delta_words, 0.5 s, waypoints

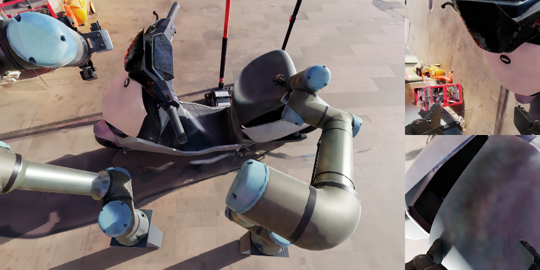R 376 675 689, 7 76 64, -86 -27 42, 87. L -337 358 512, -30 59 75, 23 81 -54, 88. Camera 1568, -1 84 54, 100 1 0

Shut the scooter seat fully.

R right 4 down 4 away 3 tipleft 1 close 1 L right 0
